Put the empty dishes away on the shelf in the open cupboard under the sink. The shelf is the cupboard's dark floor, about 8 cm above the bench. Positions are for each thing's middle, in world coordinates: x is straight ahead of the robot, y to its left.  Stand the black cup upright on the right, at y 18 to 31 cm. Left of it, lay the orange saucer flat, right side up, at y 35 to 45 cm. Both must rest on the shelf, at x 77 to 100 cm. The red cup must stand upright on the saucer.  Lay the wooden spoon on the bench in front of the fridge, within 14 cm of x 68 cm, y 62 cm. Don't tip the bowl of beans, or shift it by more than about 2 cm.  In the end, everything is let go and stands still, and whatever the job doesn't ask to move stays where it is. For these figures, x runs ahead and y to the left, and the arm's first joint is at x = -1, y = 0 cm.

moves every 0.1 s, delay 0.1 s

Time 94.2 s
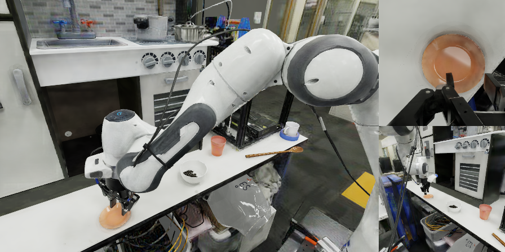C528 R444645367486599503589514456044e552520346

R508506501502497498500
R507505503
R507505503
R507505503
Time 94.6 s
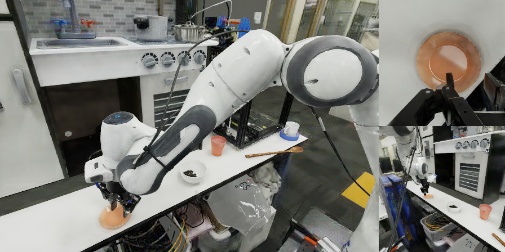C528 R444646367488599503591512460044e552520346

R506504502
R505503502
R503501502
hold
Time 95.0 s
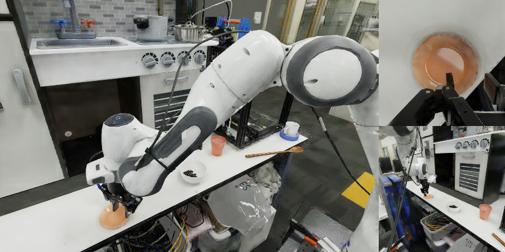C528 R446647367489599504592512461044e552520346

hold
hold
hold
hold
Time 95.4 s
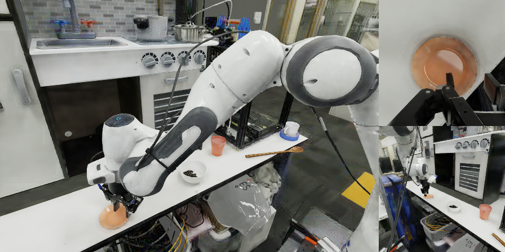C528 R446647367490599504591511461044e552520346

hold
hold
hold
hold
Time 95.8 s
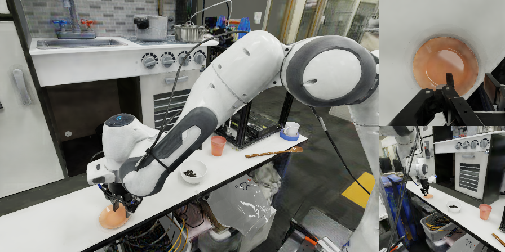C528 R446647368489599504591512460044e552520346

hold
R500502499500499500500
R500506499500498500500
R500507500500497500500
R499509500500496500500
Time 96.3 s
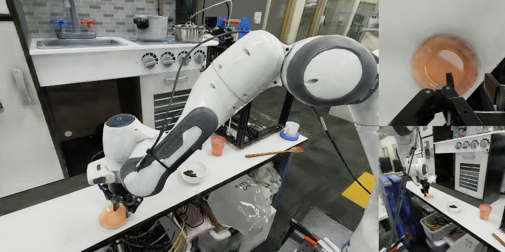C528 R446647367489599505591512461044e552520346

R498511501500495500500
R497511501500495500500
R496513501499495500500
R495515501499494500500
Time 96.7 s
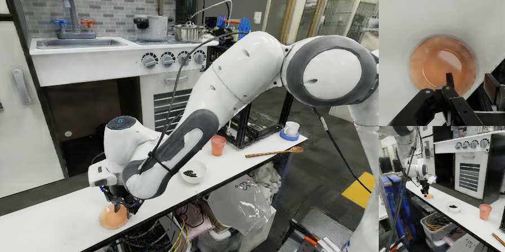C528 R447648367489599505592512462044e552520346

R495515501499494500500
R494515502499494500500
R494515502499494500500
R493514503499495500500
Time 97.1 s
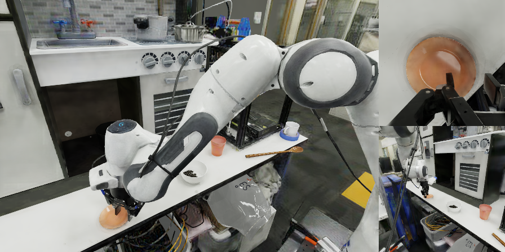C528 R447651367489599505593512465044e551522346

R493514503499496501500
R493513503499496501500
R493513503499496500500
R493513502499497500500
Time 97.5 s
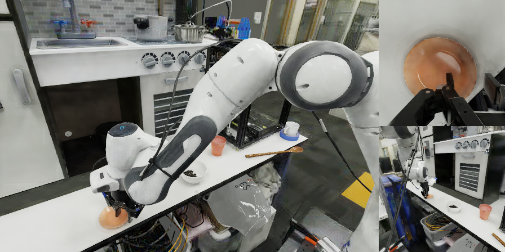C528 R447653367489599505594512467044e551523347

R493512502499497500500
R492512503
R492512503
R491512503
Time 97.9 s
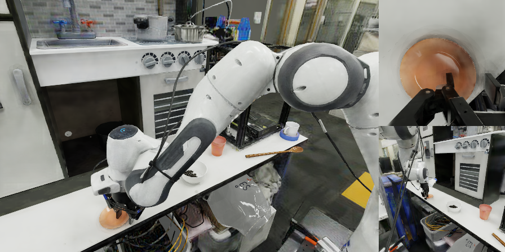C528 R448655367489599505594512467044e550523347

R491513503
R491513503
R491513503
R491515503
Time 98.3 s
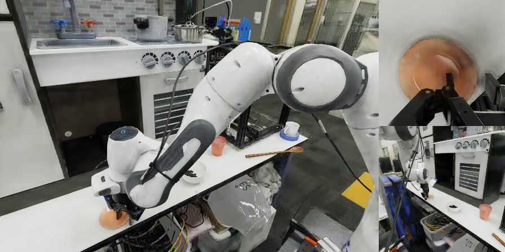C528 R448656367489599505594512467044e550524347

R500500500500500500500
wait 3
R500502500500500500486
R500503500500500500486
R500504499500500500460
R500504499500500500468
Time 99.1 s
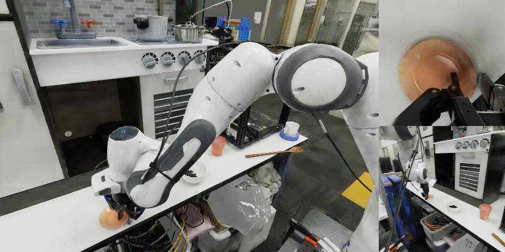C528 R448656367489599505594512467032e550524347

R500504499500500500471
R500504499500500500479
R500504499500500499485
R501506499499500499486
